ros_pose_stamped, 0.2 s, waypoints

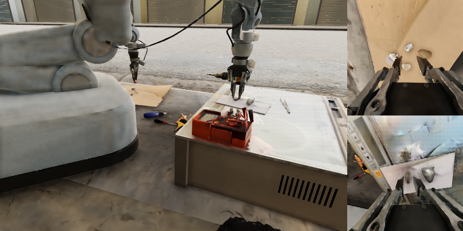R 419 -276 214, -1 0 -100, 34 -94 0, 25. L 259 567 104, 0 1 -100, -58 -82 0, 39. Camera -196 -961 512, 40 82 -40, 90 -44 0
right_pose: {position: {x: 0.4186, y: -0.2760, z: 0.2142}, orientation: {x: -0.985, y: -0.174, z: 0.003, w: 0.001}}
right_gripper: {position: 0.0253}
left_pose: {position: {x: 0.2587, y: 0.5670, z: 0.1038}, orientation: {x: -0.953, y: 0.302, z: 0.001, w: 0.003}}
left_gripper: {position: 0.0392}

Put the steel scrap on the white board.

right_pose: {position: {x: 0.4204, y: -0.2763, z: 0.2434}, orientation: {x: -0.985, y: -0.174, z: 0.001, w: 0.001}}
right_gripper: {position: 0.0259}
left_pose: {position: {x: 0.2586, y: 0.5671, z: 0.1038}, orientation: {x: -0.953, y: 0.302, z: 0.001, w: 0.002}}
left_gripper: {position: 0.0400}
